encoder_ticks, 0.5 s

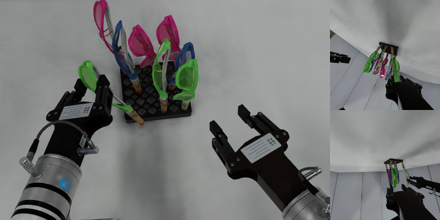R joints -2 106 -156 -84 -99 39 307, 369 -63 149, 89 40 -22, -40 91 3, 38. L joints -6 -110 -43 -75 97 24 -155, 454 118 138, 91 -32 -28, 18 89 -42, 29. Camera 105 61 788, 42 -6 -91, -13 -99 0
2030,3252,276,1087,924,2488,5544,38,1985,794,1558,1193,3155,2320,282,29

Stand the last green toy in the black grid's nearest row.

2030,3252,277,1087,923,2487,5544,39,1856,843,1707,1409,3395,2546,-3,19
